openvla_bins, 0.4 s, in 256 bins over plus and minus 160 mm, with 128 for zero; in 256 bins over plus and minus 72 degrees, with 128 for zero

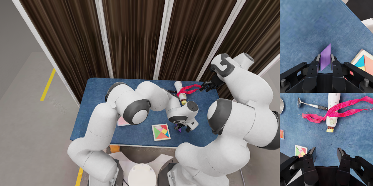R 444 -21 1042, -37 50 78, 91 2 42, 50. L 290 256 1131, -2 55 83, -77 53 -37, 22. Camera 1111, 2 -56 -83

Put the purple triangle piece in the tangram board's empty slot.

128 128 128 128 128 128 151 82 113 111 128 106 95 0
